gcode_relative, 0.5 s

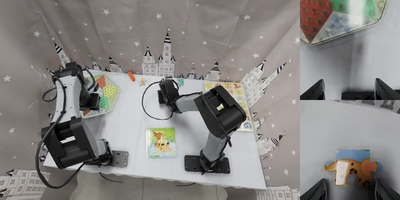R 365 -36 14, 69 14 -72, 21 -98 1, 54. L 189 306 131, -2 0 -100, 0 -100 0, 55. Camera -120 20 827, 47 3 -88, 6 -100 0

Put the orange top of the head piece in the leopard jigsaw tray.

T1 G91 G1 X3.2 Y1.6 Z15.2 A-6.0 B27.6 C-1.0 S55.4
T2 G91 G1 X0.0 Y0.0 Z0.0 A0.0 B0.0 C0.0 S54.5
